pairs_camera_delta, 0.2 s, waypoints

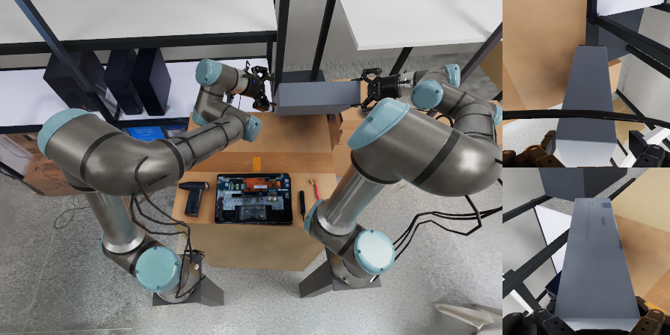R 377 -277 1030, -71 -3 70, 3 100 7, 87. L 84 -275 1008, 70 -1 72, -3 -100 1, 88. Camera 1021, -2 -48 -88

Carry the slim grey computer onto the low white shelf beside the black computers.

R: position x=+0 y=-7 z=-1 rotation rx=-0.6 ry=+0.1 rz=+0.0 grip=-21 | L: position x=+1 y=-4 z=-5 rotation rx=+0.7 ry=+0.2 rz=-0.2
